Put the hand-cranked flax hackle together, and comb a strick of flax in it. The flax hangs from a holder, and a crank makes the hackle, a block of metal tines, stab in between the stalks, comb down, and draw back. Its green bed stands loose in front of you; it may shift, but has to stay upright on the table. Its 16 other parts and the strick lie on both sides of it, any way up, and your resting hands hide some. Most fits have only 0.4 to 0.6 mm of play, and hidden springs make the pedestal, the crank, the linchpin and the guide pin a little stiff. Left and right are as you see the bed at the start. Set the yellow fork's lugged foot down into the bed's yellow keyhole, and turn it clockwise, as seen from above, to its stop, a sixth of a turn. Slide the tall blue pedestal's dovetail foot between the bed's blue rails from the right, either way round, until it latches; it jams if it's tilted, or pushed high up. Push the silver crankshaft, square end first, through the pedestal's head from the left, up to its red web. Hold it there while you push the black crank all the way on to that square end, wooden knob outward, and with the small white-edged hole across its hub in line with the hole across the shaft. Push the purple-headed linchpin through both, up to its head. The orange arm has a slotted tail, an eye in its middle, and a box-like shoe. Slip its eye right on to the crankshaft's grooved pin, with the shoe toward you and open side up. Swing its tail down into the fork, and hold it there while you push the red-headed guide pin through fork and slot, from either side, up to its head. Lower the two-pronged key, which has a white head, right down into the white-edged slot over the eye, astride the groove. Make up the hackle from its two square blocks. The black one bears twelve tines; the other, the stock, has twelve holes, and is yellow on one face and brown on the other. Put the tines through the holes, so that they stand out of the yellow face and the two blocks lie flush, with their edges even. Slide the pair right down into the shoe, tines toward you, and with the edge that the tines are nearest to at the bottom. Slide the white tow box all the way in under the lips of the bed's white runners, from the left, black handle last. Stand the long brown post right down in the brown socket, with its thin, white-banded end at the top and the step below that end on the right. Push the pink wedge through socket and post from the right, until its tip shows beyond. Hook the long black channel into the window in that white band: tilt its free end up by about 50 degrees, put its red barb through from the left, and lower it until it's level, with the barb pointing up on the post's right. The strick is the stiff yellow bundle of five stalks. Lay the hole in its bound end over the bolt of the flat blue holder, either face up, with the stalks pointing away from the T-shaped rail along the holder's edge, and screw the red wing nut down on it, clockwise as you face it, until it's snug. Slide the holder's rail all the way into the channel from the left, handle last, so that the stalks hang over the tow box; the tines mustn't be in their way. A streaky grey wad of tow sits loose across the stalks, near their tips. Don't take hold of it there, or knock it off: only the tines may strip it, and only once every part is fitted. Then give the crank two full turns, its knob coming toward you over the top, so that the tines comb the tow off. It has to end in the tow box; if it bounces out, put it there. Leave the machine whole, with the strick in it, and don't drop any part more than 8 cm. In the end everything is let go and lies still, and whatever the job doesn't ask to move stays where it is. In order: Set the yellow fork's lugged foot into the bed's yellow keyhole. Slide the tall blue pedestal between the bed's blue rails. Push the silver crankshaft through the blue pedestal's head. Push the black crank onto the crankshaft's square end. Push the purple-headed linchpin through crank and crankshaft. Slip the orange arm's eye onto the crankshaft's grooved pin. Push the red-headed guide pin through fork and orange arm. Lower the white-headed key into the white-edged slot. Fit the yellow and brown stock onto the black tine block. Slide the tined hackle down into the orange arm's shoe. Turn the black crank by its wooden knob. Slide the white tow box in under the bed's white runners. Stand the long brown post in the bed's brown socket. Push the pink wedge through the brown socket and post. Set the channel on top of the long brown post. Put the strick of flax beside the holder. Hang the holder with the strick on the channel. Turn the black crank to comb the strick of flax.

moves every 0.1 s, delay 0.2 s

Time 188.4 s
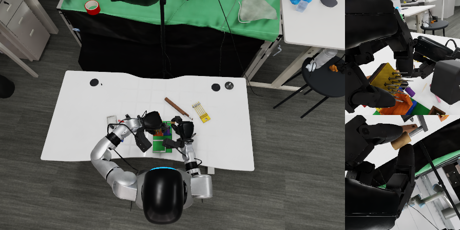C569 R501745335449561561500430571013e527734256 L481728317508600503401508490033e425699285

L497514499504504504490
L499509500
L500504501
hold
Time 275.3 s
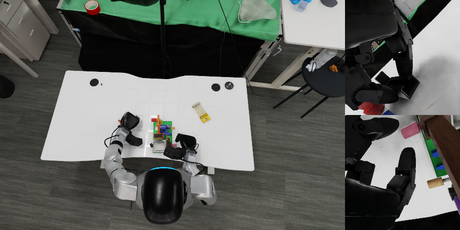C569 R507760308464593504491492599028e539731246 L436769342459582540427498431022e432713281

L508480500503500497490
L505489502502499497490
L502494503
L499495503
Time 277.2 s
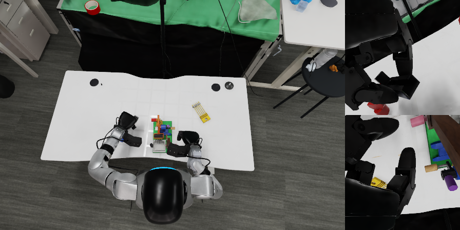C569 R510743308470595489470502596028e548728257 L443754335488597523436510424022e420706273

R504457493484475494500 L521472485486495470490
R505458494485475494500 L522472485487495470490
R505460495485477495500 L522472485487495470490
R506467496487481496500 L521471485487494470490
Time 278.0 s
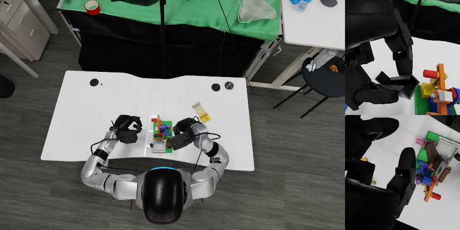C569 R511717304500588453427532561028e553712283 L456737324554584494462518409022e416703265

R499497502 L519471485486494471490
R500496504 L519471485487494471490
R501495505e508488501 L519471485487494471490e501508485
R501496505e509486501 L518471486487494471490e502510485
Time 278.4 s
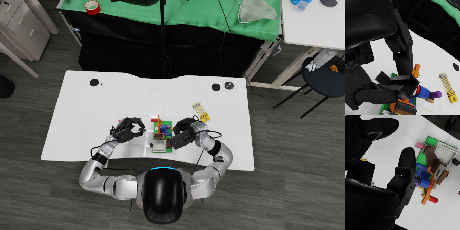C569 R511717303500587450427534560028e556708284 L462728318580559487475512404022e415704260

R500498502 L518470486487494471490
L518471485488494471490
L519472484487494471490
L518472484487494471490
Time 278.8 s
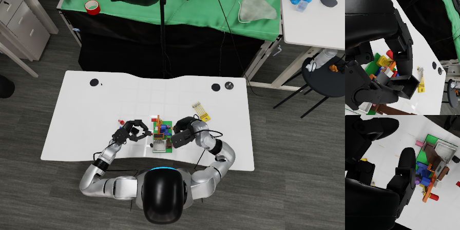C569 R511716304498587451428533560028e557706284 L468719313596525488487502401022e416707255

L518472484487495472490
Re506492499 L520480488491496480490
Re506491499 L522487493495498488490
L516495495498500495490
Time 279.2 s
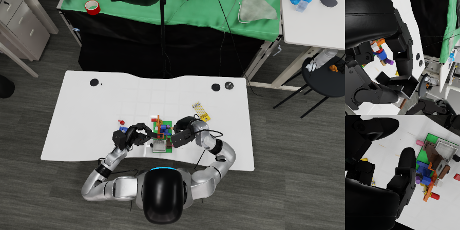C569 R512716305498587452428532561028e558705285 L474711309600493495494491401022e417709251

L509499496
L503501497
L502500497
L502500497
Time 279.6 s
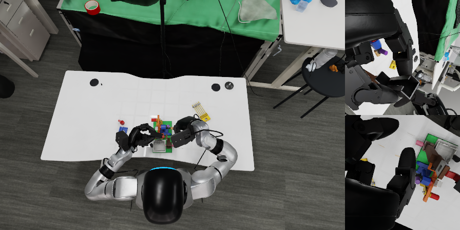C569 R512716304498587451428533561028e559704284 L478710308599489495494489401022e419712252

L502500497
L502500498
hold
hold
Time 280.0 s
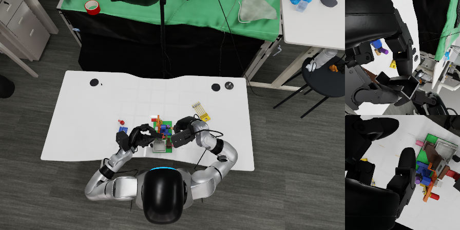C569 R512716304498587451428533561028e559704284 L478710308599488495494489401022e419712252

hold
hold
hold
L500501501
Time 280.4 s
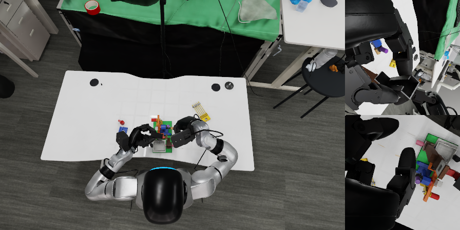C569 R512716304498587451428533561028e559704284 L478710308599488495493489401022e419712252

L500502501500500502490
L500502501
L499502501
L500502501
L500502501
L500502501
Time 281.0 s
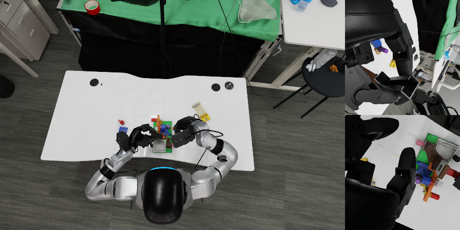C569 R512716304498587451428533561028e559704284 L479710308599489494493489401022e419712252

hold
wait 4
L501499500
L503499499500500499490
L505499499
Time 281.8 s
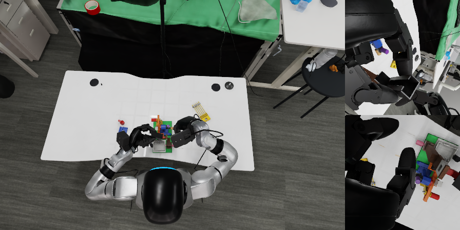C569 R512716304498587451428533561028e559704284 L478710308599490495494489401022e419712252

L506499499
L506499499
L506499499
L506498499
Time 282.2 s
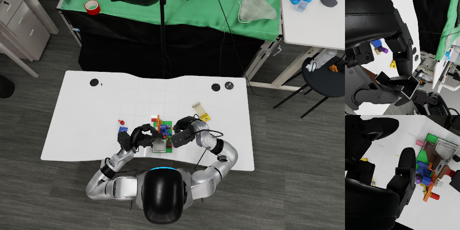C569 R512716304498587451428533561028e559704284 L480711308599489495494489401022e419713253

L507498498
L505499498
L503499498
hold
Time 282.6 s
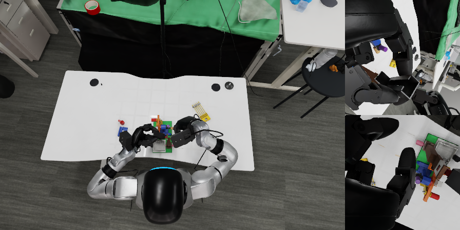C569 R512716304498587451428533561028e559704284 L482710308599489495494489401022e420714253

L501498499
L501499499
L501499499
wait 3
L499502500500500493490
L498505500500500486490
L496508502500499482490
L495508502501499482490
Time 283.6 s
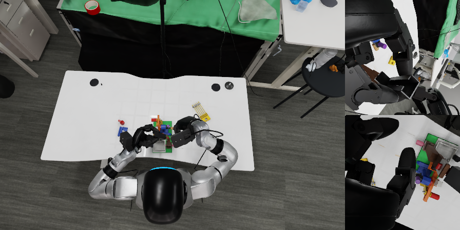C569 R512716304498587451428533561028e559704284 L482711308598481494492489401022e422716252

L496508501501500482490
L496508500500500481490
L497509500500500481490
L497509499500500481490
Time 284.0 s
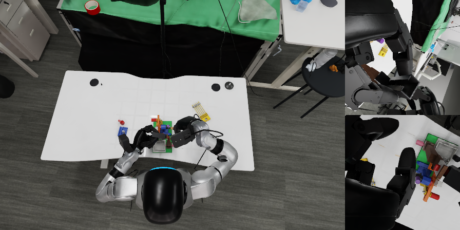C569 R512716304498587451428533561028e559704284 L481714308591459495491492401022e428722249

L498509499500500481490
L498510499499501480490
L498511499499501481490
L499511499499501482490
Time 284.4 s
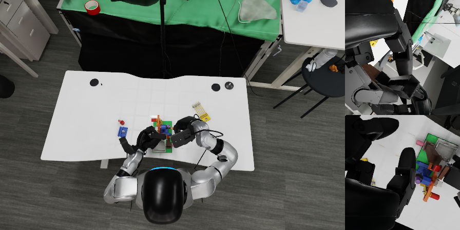C569 R512716304498587451428533561028e559704284 L480716308579439494489495401022e435726248

L500508499499501487490
L500507499499501487490
L501508499498501486490
L501508499498501487490
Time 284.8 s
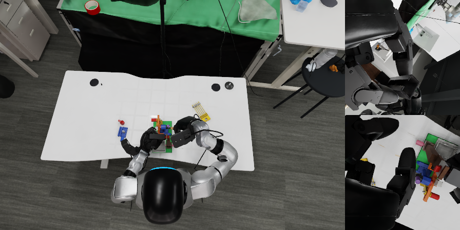C569 R512716304498587451428533561028e559704284 L480719308567426493488498401022e441729248

L502505499499501493490
L502503499499501497490
L502502499
L502502499
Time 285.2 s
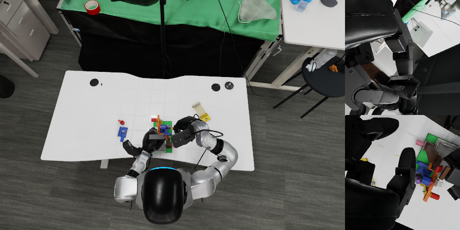C569 R512716304498587451428533561028e559704284 L480720308559420494488499401022e444730248

L502502499
L502501499
L502501499
hold
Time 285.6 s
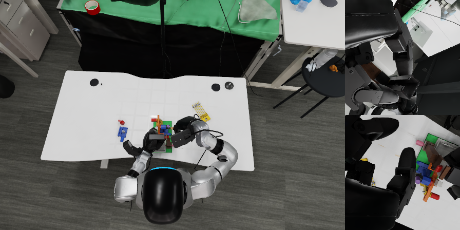C569 R512716304498587451428533561028e559704284 L480720308558419494488499401022e444730248

hold
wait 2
L500500500500500500535
L500500500500500500535
L500500500500500500527
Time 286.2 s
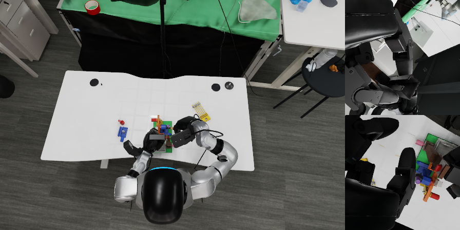C569 R512716304498587451428533561028e559704284 L480721308558419494488498401024e444730248

L500500500500500500518
L500500500500500500512
L500499500500500500509
L500499500501500500507
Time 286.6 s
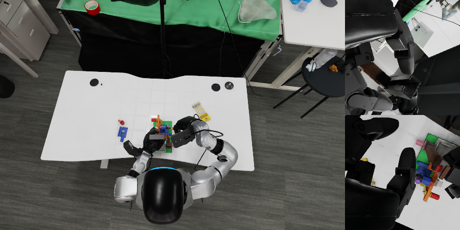C569 R512716304498587451428533561028e559704284 L480721308558419495488498401044e444730248

L500499500501500500506
L500499500501500500506
L500500500500500500506
L495499501500500500505
L491499501500500500505
L489499501500500500505
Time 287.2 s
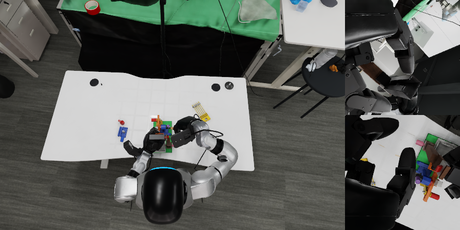C569 R512716304498587451428533561028e559704284 L480721308559419495488497401047e444730248

L491499501501500499505
L492499501500500499505
L491500502500500500505
L490500502500500500505
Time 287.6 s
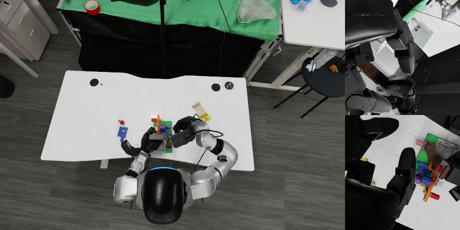C569 R512716304498587451428533561028e559704284 L477720308558419494487498401047e442730248

L492499502500500500505
L495499502500499500505
L497500501500499500505
L498499501500499500505
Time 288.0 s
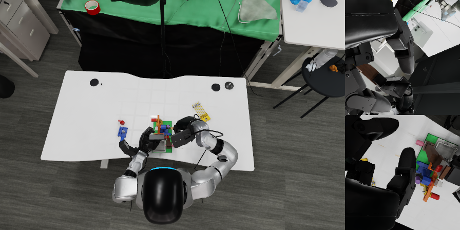C569 R512716304498587451428533561028e559704284 L475721308558419494487498401047e441729248

L498499501500500500505
L498499501500500500505
L499500501500500500505
L500500500500500500505
L500500500500500500505
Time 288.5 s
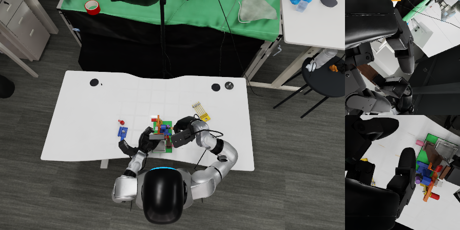C569 R512716304498587451428533561028e559704284 L474721309558419495487498401047e441729248

R509510508503511500507 L500500500500500500505
R517520517505522500507 L500500500500500500505
R523525524507530500509 L500500500500500500505
R523524527508532501508 L500500500500500500505
R524524528509533501510 L500500500500500500505
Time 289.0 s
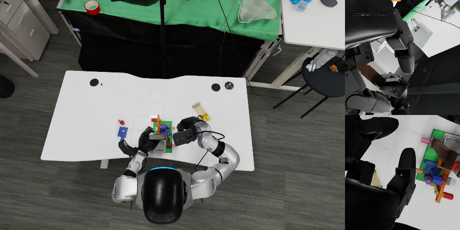C569 R516722308489589455442531575030e561706280 L474720309558419495488498401047e441729248

R525525528509533500509
R525525528509533500511
R525526527508533500510
R525527526507533500511
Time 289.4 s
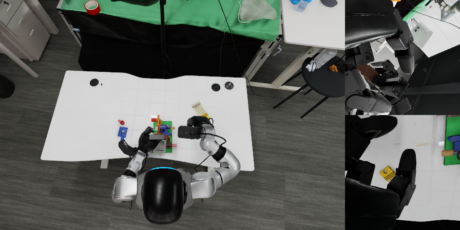C569 R524731318473592471476523594035e561711274 L474720309558419495488498401047e441729248

R526527526507533499510
R527527525507533499511
R528527524507533498509
R528526525507533498511
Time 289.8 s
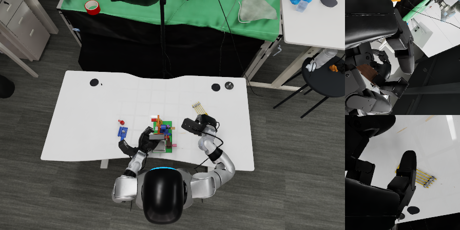C569 R532741327464593491514515598041e556718272 L474720309558419495488498401047e441729248

R529526525507534498510
R529527524507533498511
R530525524507533498509
R529524524507532498510
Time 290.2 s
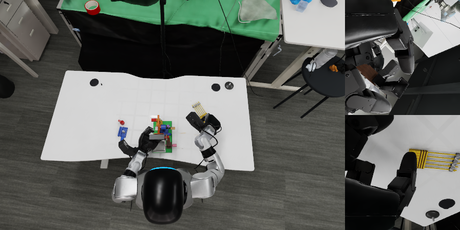C569 R541751335464592513553509584047e546724274 L474720309558419495488498401047e441729248

R527525524506530498509
R522523520505526499510
R518520516504522499509
R509512509503512498507
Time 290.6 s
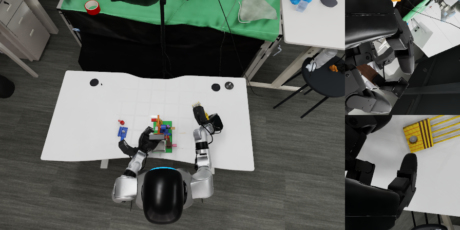C569 R550760343473591532581504558052e535725279 L474720309558419495488498401047e441729248

R502505505502503498506
R498498504502498498506
R496495506502497498505
R496495505502497498505
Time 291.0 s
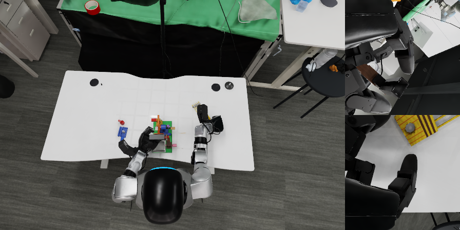C569 R553764344477591536588503548054e532723283 L474720309558419495488498401047e441729248

R496495505502497498505
R496495505502497498505
R498496503501498499505
R499498502501499500505
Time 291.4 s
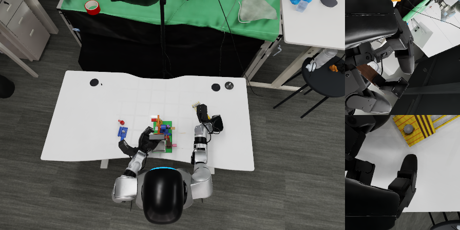C569 R552764345478591536587502549055e532723283 L474720309558419495488498401047e441729248

R500499501500500500505
R500499500500500500505
R500500500500500500505
R501500500500500500505
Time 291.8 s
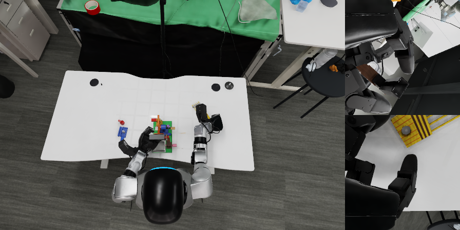C569 R552763346478590536587501550055e532723283 L474720309558419495488498401047e441729248

R500501499500500500505
R500501499500500500505
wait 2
R499506501
R498512503
R497515504
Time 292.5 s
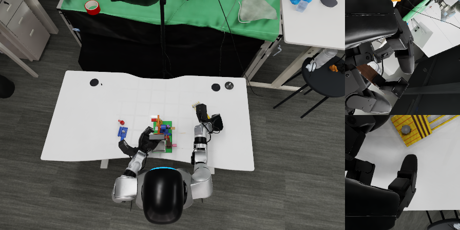C569 R552763346478590537586500550055e532723284 L474720309558419495488498401047e441729248

R496513505
R496510505
R497509504
R498506502500501501460
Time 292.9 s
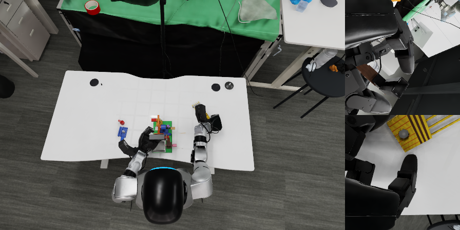C569 R551768347478591536586501550055e531722286 L474720309558419495488498401047e441729248

R500503501500501501460
R501500501500501500460
R500499501500500500460
R500499501500500500460
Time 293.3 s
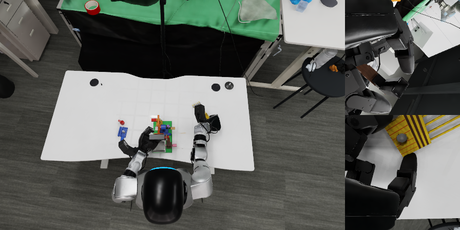C569 R551770347478590536587501550048e531720287 L474720309558419495488498401047e441729248

R500499501500500500460
R499490497
R498481494
R498474493
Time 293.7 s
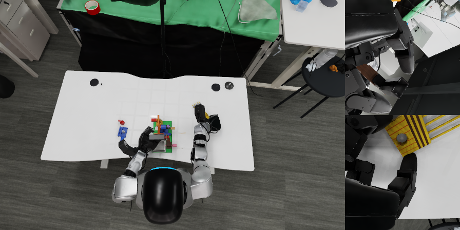C569 R551769347477590536587502550048e531721286 L474720309558419495488498401047e441729248

R498472494
R498482496
R499492498
R501499499
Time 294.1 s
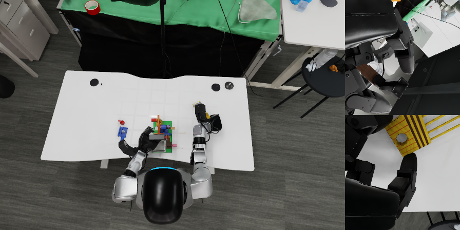C569 R550761345477590537587502550048e531724283 L474720309558419495488498401047e441729248

hold
hold
hold
R487489498504492506490
R473477497508485512490
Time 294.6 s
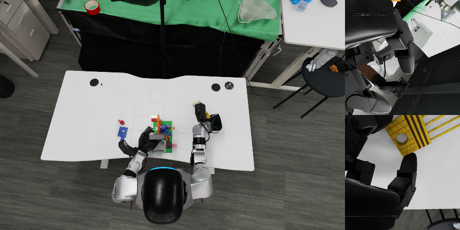C569 R550760345478590537587501550048e531725282 L474720309558419495488498401047e441729248

R462465499513479517490
R457460501514477518490
R454460500514475520490
R454461499514475520490
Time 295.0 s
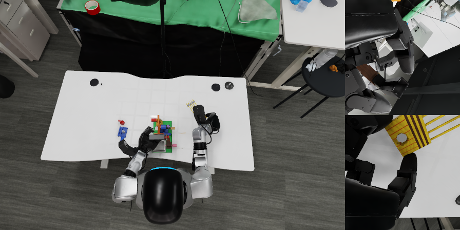C569 R540752344455580539573509567048e533727277 L474720309558419495488498401047e441729248

R455462498514475520490
R455462498514475521490
R456462498514475521490
R457462497514476521490
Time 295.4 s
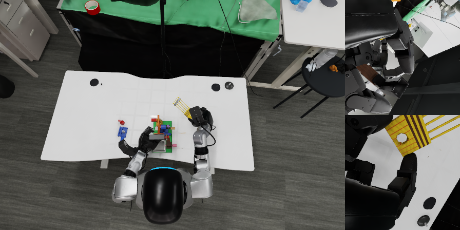C569 R523739344427560532547511588048e535728275 L474720309558419495488498401047e441729248

R457461498514476521490 L485491505502496506509
R456459498515476522490 L470481510503492513509
R457460498514476522490 L458472515505488519514
R457462498513476522490 L453468518506486521513
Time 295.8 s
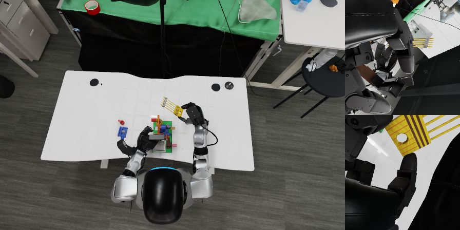C569 R508727343408537515518504598048e533728276 L470718310565424495491499400050e437727249

R461464498513477520490 L469473532507484522512
R463466497512478519490 L486480544507483523510
R470472497510482517490 L505490554507483524508
R475476498508485515490 L513499557505483525506
